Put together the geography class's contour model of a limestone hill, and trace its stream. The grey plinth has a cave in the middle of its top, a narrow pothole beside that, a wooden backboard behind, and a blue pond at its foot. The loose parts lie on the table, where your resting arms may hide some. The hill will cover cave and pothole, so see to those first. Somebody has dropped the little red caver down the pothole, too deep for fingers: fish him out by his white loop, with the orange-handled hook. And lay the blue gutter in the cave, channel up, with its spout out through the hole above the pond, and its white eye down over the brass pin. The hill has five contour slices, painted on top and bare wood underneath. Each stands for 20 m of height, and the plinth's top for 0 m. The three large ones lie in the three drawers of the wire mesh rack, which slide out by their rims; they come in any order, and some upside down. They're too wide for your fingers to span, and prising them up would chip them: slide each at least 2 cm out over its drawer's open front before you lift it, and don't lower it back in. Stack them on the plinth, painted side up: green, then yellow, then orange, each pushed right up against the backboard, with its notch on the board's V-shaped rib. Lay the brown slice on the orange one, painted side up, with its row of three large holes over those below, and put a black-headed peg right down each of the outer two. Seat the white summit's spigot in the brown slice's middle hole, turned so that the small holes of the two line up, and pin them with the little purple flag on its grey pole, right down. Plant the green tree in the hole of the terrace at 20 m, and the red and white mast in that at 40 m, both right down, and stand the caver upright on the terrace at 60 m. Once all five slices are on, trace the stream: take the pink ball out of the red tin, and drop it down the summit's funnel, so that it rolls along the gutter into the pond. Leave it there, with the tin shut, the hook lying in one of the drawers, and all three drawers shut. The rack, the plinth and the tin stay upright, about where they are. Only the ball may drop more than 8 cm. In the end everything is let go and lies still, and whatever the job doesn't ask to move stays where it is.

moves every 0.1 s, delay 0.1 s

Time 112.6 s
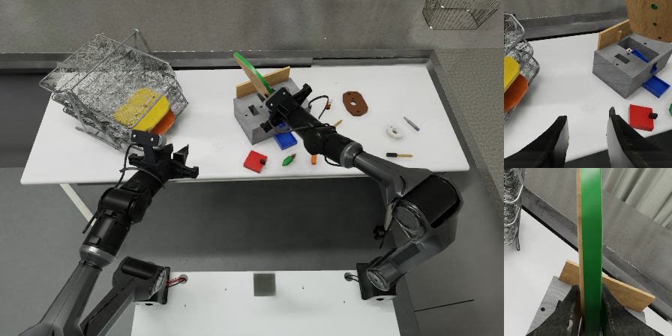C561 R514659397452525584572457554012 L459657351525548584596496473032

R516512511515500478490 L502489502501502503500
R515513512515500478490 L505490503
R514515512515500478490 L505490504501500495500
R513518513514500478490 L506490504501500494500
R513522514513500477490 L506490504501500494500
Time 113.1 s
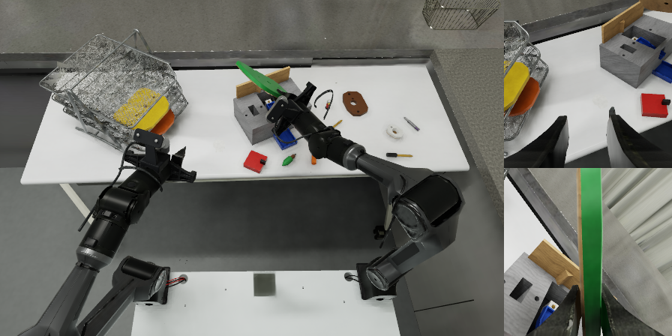C561 R520662399456521587554429544012 L458656350523550584595507470032

R512526515512500476490 L504492504501499495500
R512528515512500476490 L503495504501499496500
R511529515511499476490 L502497503501499497500
R511530516511499476490 L501498502
R510532517511499476490
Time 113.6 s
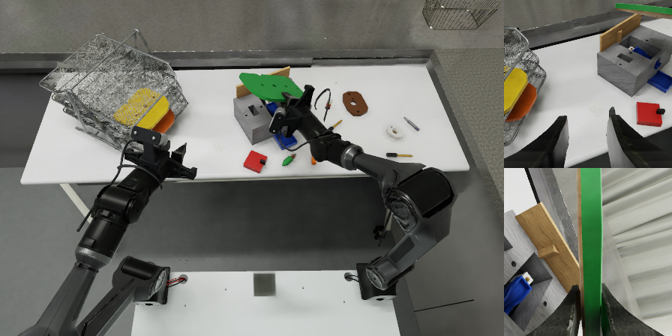C561 R525669403460520590527410533012 L459653351524547585596503471032

R509533517510499476490
R509535517510498477490
R508533516509498479490
R506527513507498484490
R503518508504499490490
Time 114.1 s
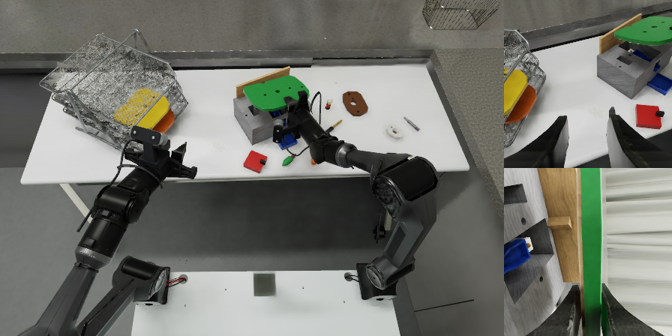C561 R528679408463521591497402522012 L459653351525546585596503471032

R502511505503499496490
R502507504
R502507504
R501508504
R501508504
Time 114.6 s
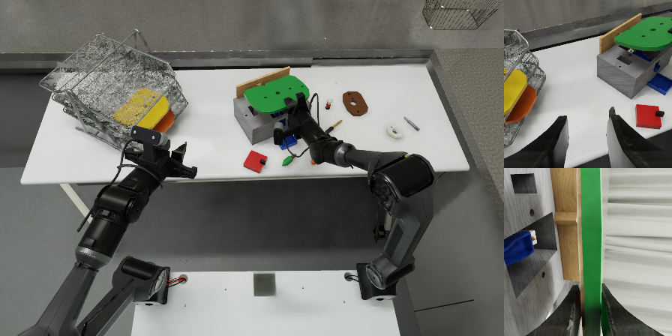C561 R528681409463521591491402519012 L459653351525546585596503471032

R501507503
R501503502
R500507501
R500511500
R500513500
